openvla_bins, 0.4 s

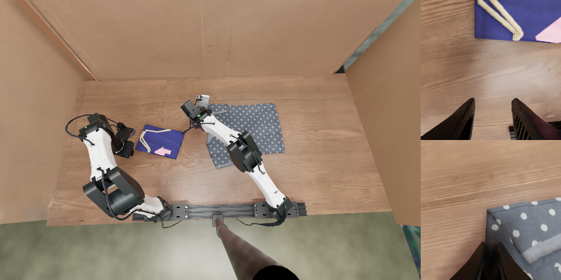R -36 -162 1004, 12 -41 91, 99 15 -6, 12. L -374 58 827, 1 34 94, 98 18 -8, 39. Camera 930, -1 -33 -94

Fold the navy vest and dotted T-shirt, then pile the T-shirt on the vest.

128 129 129 128 129 128 0 128 128 128 128 128 128 110
